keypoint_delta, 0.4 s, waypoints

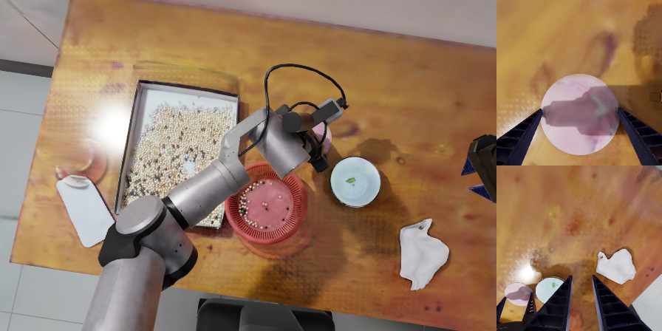R 422 807 114, 8 100 3, 42 0 -91, 28. L 148 988 242, 40 88 27, 56 0 -83, 103. Camera 1002, 0 98 17, 100 0 0

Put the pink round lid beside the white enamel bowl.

R500500500498500504502500495 L488455493502500496497501503
